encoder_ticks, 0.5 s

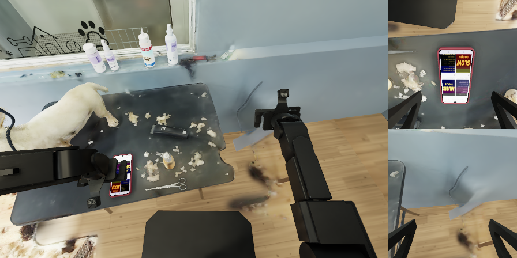R joints -5 8 1 -85 -1 0 35, 598 -259 180, 82 -6 -56, 1 -99 12, 99. L joints 41 -56 -96 103 -74 -51 25, 363 315 109, 0 0 -100, -15 99 0, 98. Torso joints 20. Base. Camera 217 26 709, 50 0 -87, 1 -100 0
1996,2140,2058,1076,2036,2054,2442,99,2511,1410,961,3222,1201,1466,2327,98,20,0,0,2048

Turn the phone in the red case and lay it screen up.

done
